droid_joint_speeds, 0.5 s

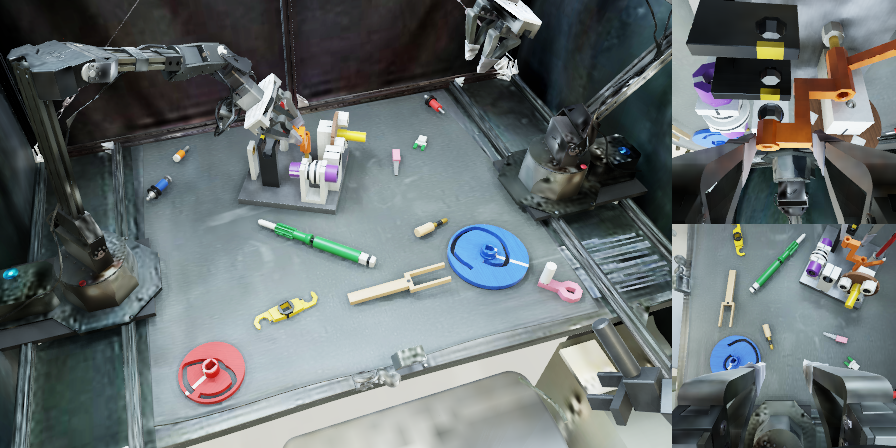R joints -11 -34 9 6 92 -8, 19 -237 352, -2 38 -92, 100 0 -2, 33. L joints 38 8 17 -44 50 -96, 177 43 143, -23 -59 -77, 93 -38 1, 40. Camera -712 228 864, 64 -19 -74, -29 -96 0

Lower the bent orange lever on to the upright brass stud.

[0.00, 0.00, 0.00, 0.00, 0.00, 0.00, 0.46, 0.00, 0.01, 0.01, -0.01, -0.01, 0.02, 0.45]
